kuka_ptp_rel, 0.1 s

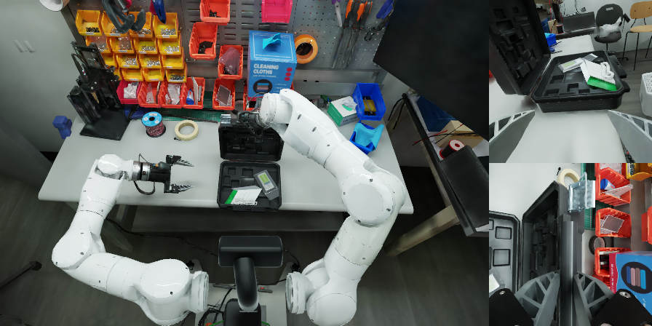R joints 60 -75 -46 -79 74 28 46, 565 -19 300, 53 25 -81, 84 -2 55, 12. L joints 26 -18 -22 -74 -60 -15 -80, 447 219 117, 12 -92 -37, -98 -5 -19, 78. Camera -119 22 1061, 56 -1 -83, 1 -100 2

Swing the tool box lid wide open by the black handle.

R: PTP_REL {A1 -1.39, A2 -0.80, A3 -0.32, A4 1.61, A5 -0.59, A6 -0.84, A7 -0.74}
R: GRIP(0.6)
L: GRIP(79.2)
